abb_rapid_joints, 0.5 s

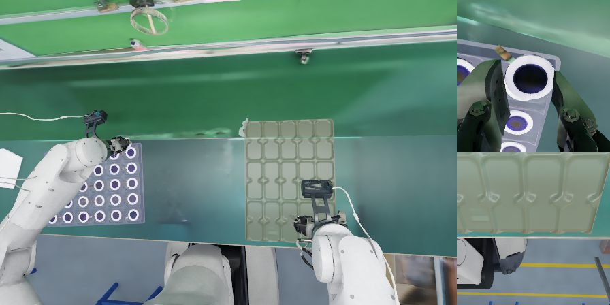R joints -99 71 77 -123 66 3 44, 310 -345 156, 8 0 -100, 1 -100 0, 125. L joints 16 -46 -7 -79 0 47 -66, 538 294 61, 25 7 -97, 27 -96 -1, 36. Camera 453 -205 835, 6 15 -99, 0 -99 -15
T_ROB_R: MoveAbsJ [-98.5,71.1,77.3,-123.4,65.7,2.9,43.7], vmax, fine, tool0;
T_ROB_R: g_MoveTo 124.6;
T_ROB_L: MoveAbsJ [15.7,-45.7,-7.1,-78.9,-0.2,46.7,-66.1], vmax, fine, tool0;
T_ROB_L: g_MoveTo 35.6;

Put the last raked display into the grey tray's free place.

T_ROB_R: g_MoveTo 126.2;
T_ROB_L: MoveAbsJ [18.6,-36.9,-10.3,-81.8,-3.4,57.1,-63.4], vmax, fine, tool0;
T_ROB_L: g_MoveTo 25.1;
